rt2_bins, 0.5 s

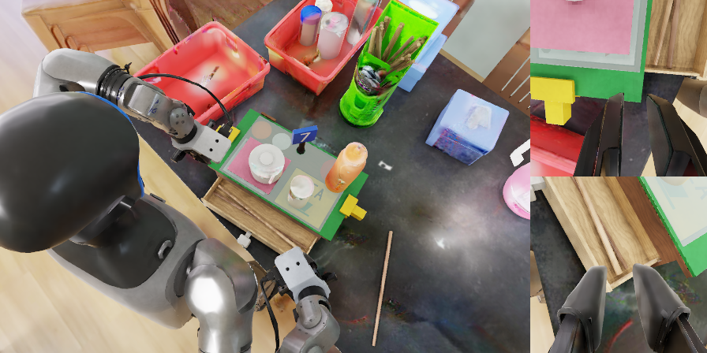R 97 -226 108, 58 41 -70, 76 -59 27, 19. L 205 34 141, 6 -31 -95, -99 8 -9, 15. Camera -4 -202 809, 31 15 -94, 43 -90 -1

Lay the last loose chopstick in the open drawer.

0 110 82 127 133 133 80 194 128 128 128 128 128 128 211
